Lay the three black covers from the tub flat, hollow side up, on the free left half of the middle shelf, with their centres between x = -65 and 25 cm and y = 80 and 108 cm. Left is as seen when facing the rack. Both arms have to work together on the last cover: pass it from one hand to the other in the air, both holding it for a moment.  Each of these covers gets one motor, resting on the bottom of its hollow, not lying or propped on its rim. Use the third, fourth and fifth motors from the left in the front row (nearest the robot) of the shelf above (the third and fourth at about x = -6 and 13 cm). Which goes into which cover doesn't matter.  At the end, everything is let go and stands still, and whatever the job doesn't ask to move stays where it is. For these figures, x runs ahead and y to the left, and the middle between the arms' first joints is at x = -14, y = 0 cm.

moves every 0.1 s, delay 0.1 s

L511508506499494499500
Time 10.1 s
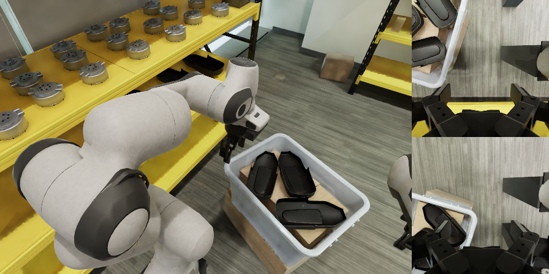C546 R627667324498600499440498420085e558582229 L525670394500600495441496420085e456582302

L523516511499487498500
L529520514498484497500
L536527517496482498494
L539531519495480498494
L537529519495481498494
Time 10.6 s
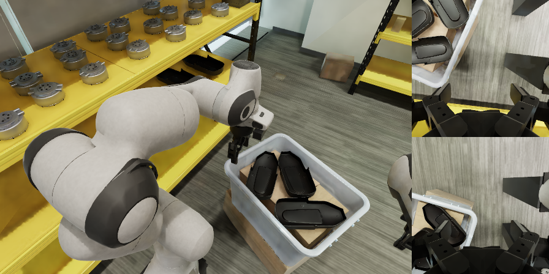C546 R627667324498600499440498420085e558582229 L531674397504600496453498412082e460579306

L538529520495480498500
L539529521495479497500
L536526520496481497500
L537527520496481497494
L539528521496480497494
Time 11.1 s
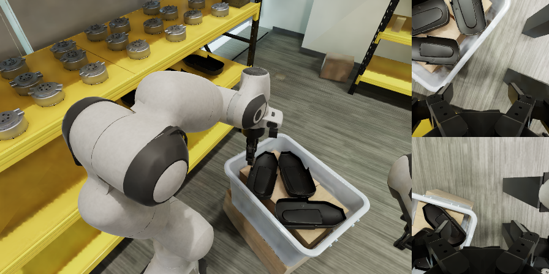C546 R627667324498600499440498420085e558582229 L544683403509599494475496403078e470575319

L536526519496481498495
L537528520496480498500
L539529521496479497500
L536527520496481497500
L538529520497480497493
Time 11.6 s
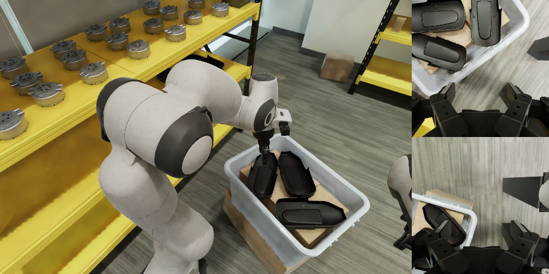C546 R627667324498600499440498420085e558582229 L556691409515599494498494400072e480574331

L540530520497479497493
L537527518497480497494
L539529518498480497500
L540530519498479496500
L537527517498481496500
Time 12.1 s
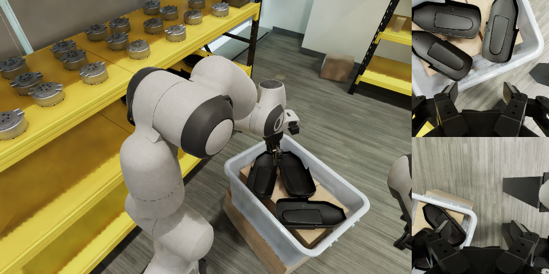C546 R627667324498600499440498420085e558582229 L568699415519598497521493403065e489576342

L539529516499480497494
L541530517499479497494
L538527515500481497494
L539529516500481498500
L539530518501479498500
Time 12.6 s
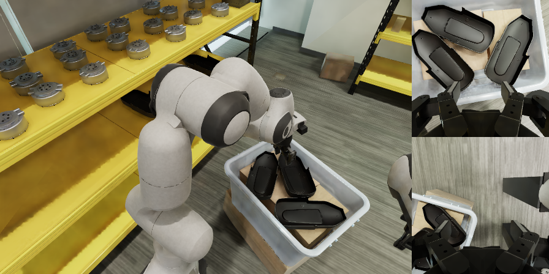C546 R627667324498600499440498420085e558582229 L580707421524597502544491411059e498581351

L534527517501482499500
L535529519503481500494
L536531521503480500494
L531527519503483500495
L534529519504482500500
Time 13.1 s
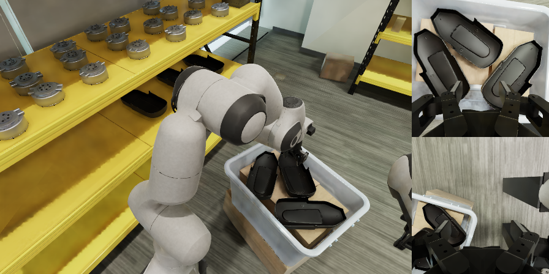C546 R627667324498600499440498420085e558582229 L592715425524597509565491424053e508587358

L536530521505480500500
L530526519505483501500
L534528519506482501494
L536530521506480501494
L530526519506483501494
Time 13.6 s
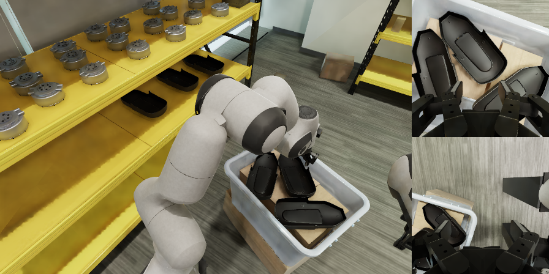C546 R627667324498600499440498420085e558582229 L603722430521596518581493441050e521594359

L533528520507482501500
L535530521508480501500
L529525520507484501500
L532527520508483502494
L534529521507481502494
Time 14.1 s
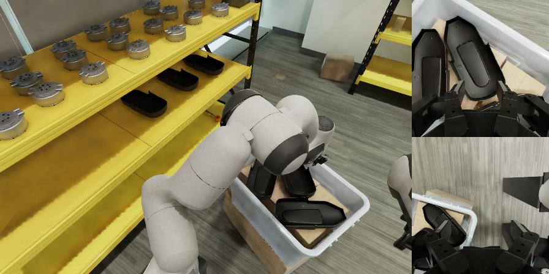C546 R627667324498600499440498420085e558582229 L614730434516595528592496462046e534605355

L527524520506483502495
L530525520506483503500
L529525519506483503500
L528524518506483502500
L522519514505488502500
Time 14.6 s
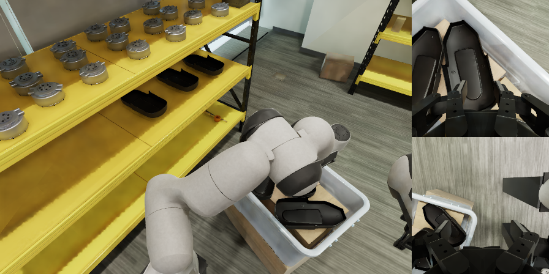C546 R627667324498600499440498420085e558582229 L624737439508593536598498482040e545618352

L519518512505489502494
L515516511504490501494
L514513511503490501494
L513512510503491501500
L512512509502492501500
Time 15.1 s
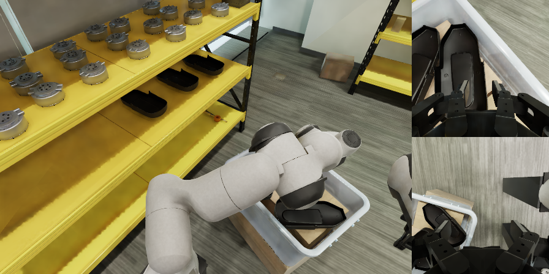C546 R627667324498600499440498420085e558582229 L630741442503591541600499494034e550628350

L511512507502492501500
L510512506502493501500
L509512506502493501500
L508511505502494501500
L506509504502495501500
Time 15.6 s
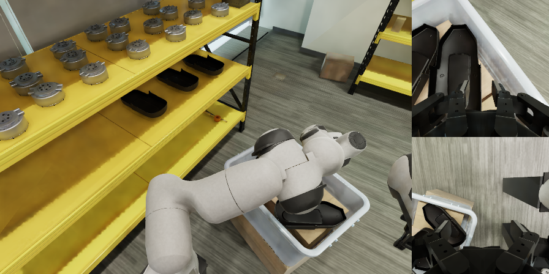C546 R627667324498600499440498420085e558582229 L633743443500590543600500501033e552634351

L504507503501496501500
L502506502501497501500
L501505502
L500505502
L499505501
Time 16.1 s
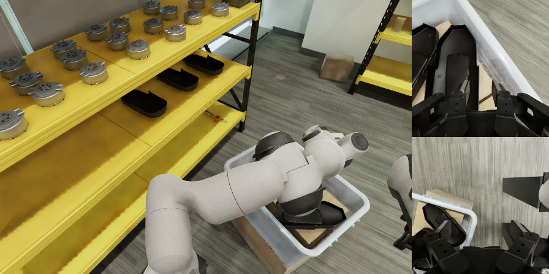C546 R627667324498600499440498420085e558582229 L634744444499590543600500503033e553637351

L500505501
L501504500
L501503500
hold
hold
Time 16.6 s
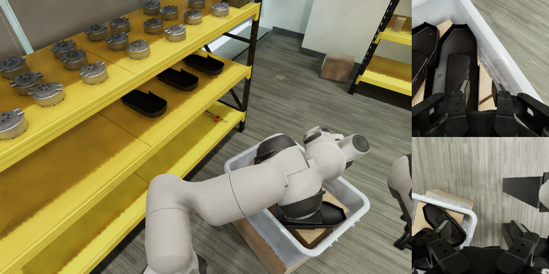C546 R627667324498600499440498420085e558582229 L635746444497590544600501505033e554639350

L499498501
L499498501
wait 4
L498514499
L497529499
L496540499500501499500
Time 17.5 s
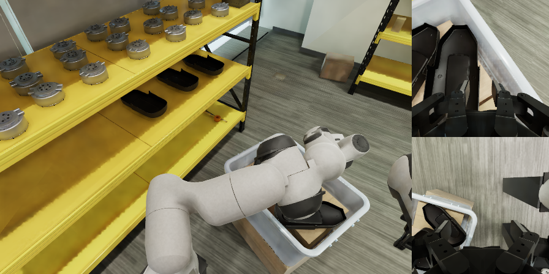C546 R627667324498600499440498420085e558582229 L634747444496590544600501505033e554641351

L497550500
L500555502501502498500
L503552503501502497500
L506550504501502497500
L508548505501502497500
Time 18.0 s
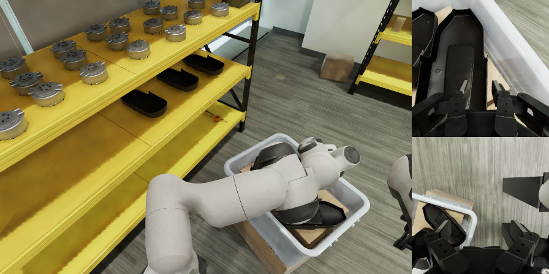C546 R627667324498600499440498420085e558582229 L630763443495590544600503505033e555649352

L509542505501502497500
L510538505501502496500
L510526504501501496500
L509515504501501496500
L509506503500501496500
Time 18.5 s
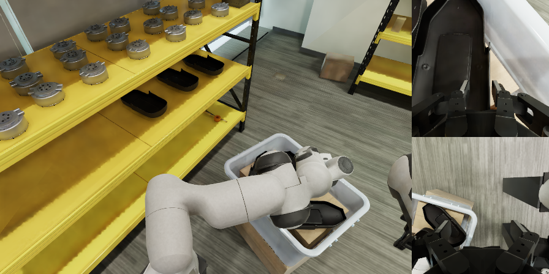C546 R627667324498600499440498420085e558582229 L630777443495590544600504504033e554661354

L508501503500501496500
L507500503500501497467
L506501503500501497467
L504502502500501497469
L503503501500501498485
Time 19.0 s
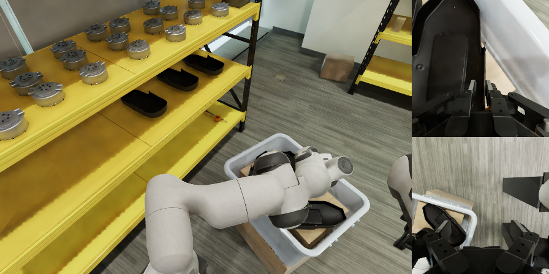C546 R627667324498600499440498420085e558582229 L632776444497590544600501504006e554662355

L500504501500501500494
L500504499500501500494
L500504499500501500494
L500503499
L499503499
L499503499
L499503499
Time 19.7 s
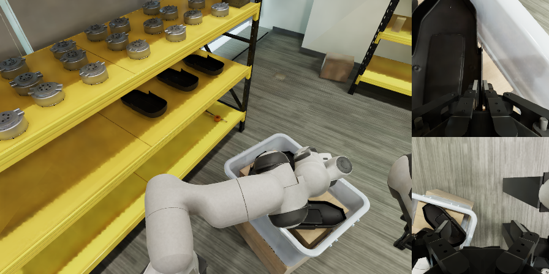C546 R627667324498600499440498420085e558582229 L633777445498590544600500504006e553662356

L499491499
L499479499
L499459499
L498441499
L496425498
L494414497
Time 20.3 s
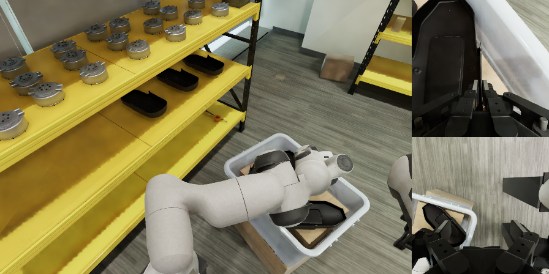C546 R627667324498600499440498420085e558582229 L634772445500590544600498503006e554659355

L491429495500500503494
L487430494500500504494
L485431494500500505494
L484446494500500505494
L483459494499499506494
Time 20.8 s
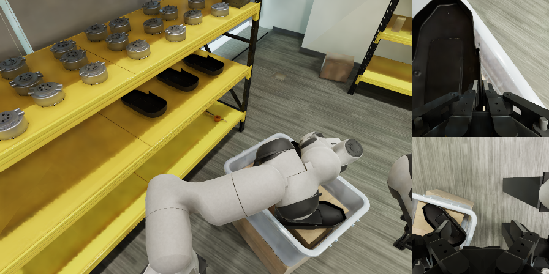C546 R627667324498600499440498420085e558582229 L637751446503589545600495503006e554644352

L482473494499499506494
L482483495499499506494
L483486496500499505494
L485485496500499505494
L487485496500499504494
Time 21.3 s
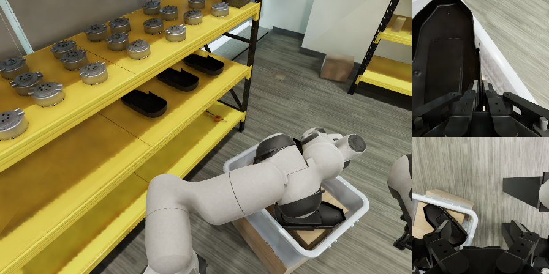C546 R627667324498600499440498420085e558582229 L636746445501590544600497503006e553639351

L489487497500499503494
L492492498
L495498500
L497502501
L500504502
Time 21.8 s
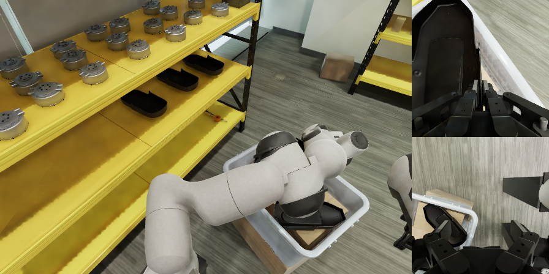C546 R627667324498600499440498420085e558582229 L632741444498590544600500504006e553634349

L503504502
L504503502
L505502502
L505502502
L505502502
L505502502
L505502502
L504502502
L503502502
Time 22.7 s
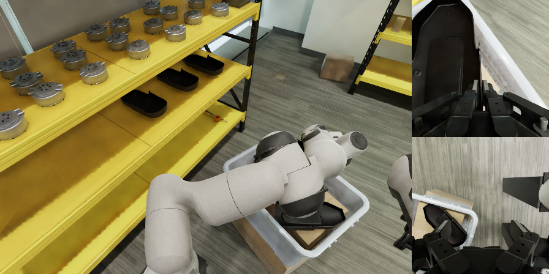C546 R627667324498600499440498420085e558582229 L632742444498590544600501504006e553634349

L502501502
L501500502
L500500502
L500499502
hold
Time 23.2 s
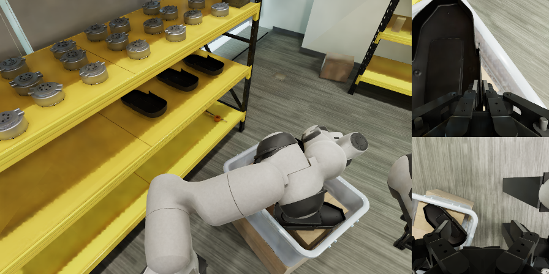C546 R627667324498600499440498420085e558582229 L633743444498590545600500503006e553635349

hold
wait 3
L485497501500499500494
L471492504501497501494
L457488506501496501494
L456487503500496501494
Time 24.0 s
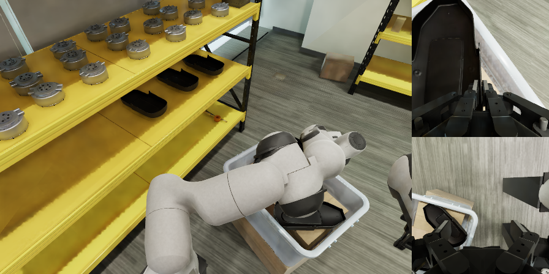C546 R627667324498600499440498420085e558582229 L631743446498589545600500504006e553635349

L451482499500496501494
L449479496500496502494
L445478495500496502494
L452481493500497502494
L450481493500497502494
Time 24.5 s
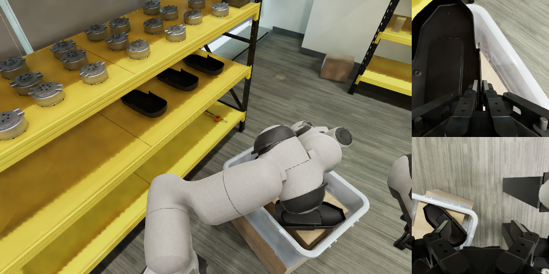C546 R627667324498600499440498420085e558582229 L617739451495588547600500510006e551628348

L448481493500497502494
L444480495500497502494
L451483494500497502494
L450483494500497502494
L448482493500497502494
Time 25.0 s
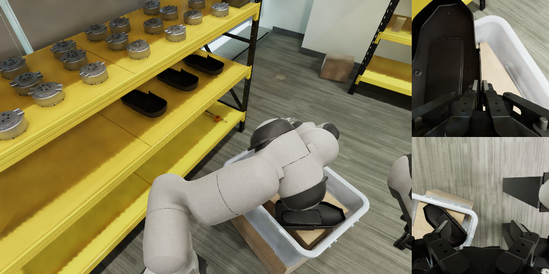C546 R627667324498600499440498420085e558582229 L602734454492587549599501515006e548620345

L445481494500497502494
L452483493
L451483492499498501494
L450483493499498501494
L446482493499497501494
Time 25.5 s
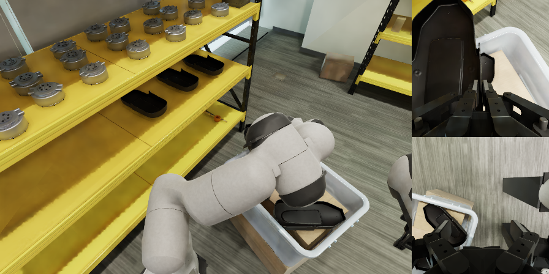C546 R627667324498600499440498420085e558582229 L588730457489586550598501520006e545614344

L453485492
L452485491499498501494
L451484492499498501494
L447483492499498502494
L454486491
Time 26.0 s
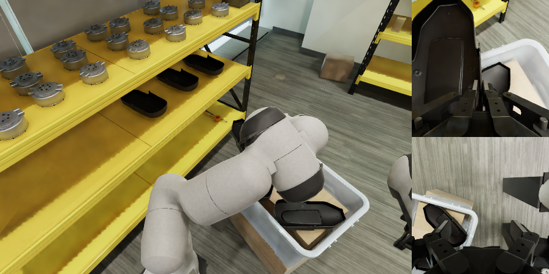C546 R627667324498600499440498420085e558582229 L571725460485584552597502525006e542609343

L453486491498498501494
L452486491498498500494
L448485492499497500494
L455487490
L454487489498498500494
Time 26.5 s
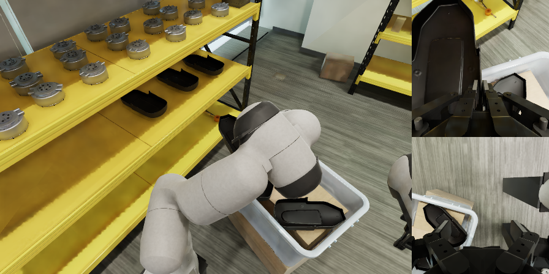C546 R627667324498600499440498420085e558582229 L557721463482583553596503529006e539605343

L454488489498498500494
L450487490498497501494
L457490489
L455490488498498500494
L454491487498498499494
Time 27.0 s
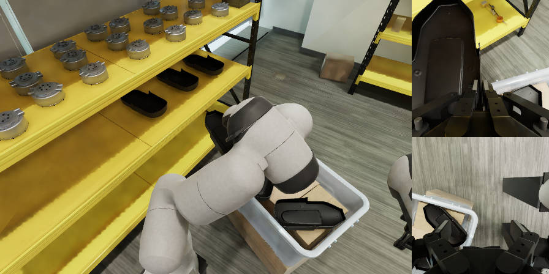C546 R627667324498600499440498420085e558582229 L542716465478582553594503534006e536601343

L449490487498497499494
L457493485497498499494
L456494484497498499494
L456494483497498499494
L451494483497497499494
